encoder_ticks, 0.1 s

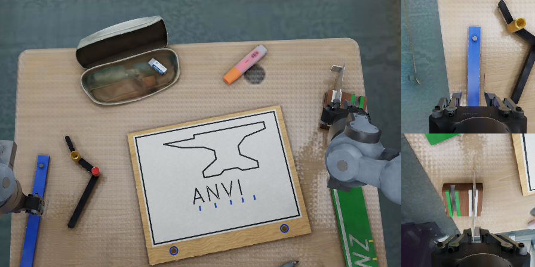R joints 0 38 -70 101 -70 -6 -57, 528 -263 111, 62 -16 -77, 26 97 1, 15. L joints -38 -28 121 -96 -120 30 -18, 335 401 42, 0 0 -100, -12 -99 0, 44. Camera 110 50 1324, 28 -1 -96, -4 -100 0
2046,2480,1255,3202,1251,1979,1400,15,1619,1726,3425,960,688,2392,1843,44

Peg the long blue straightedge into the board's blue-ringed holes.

2046,2480,1255,3202,1251,1979,1400,16,1626,1691,3456,977,674,2357,1864,44
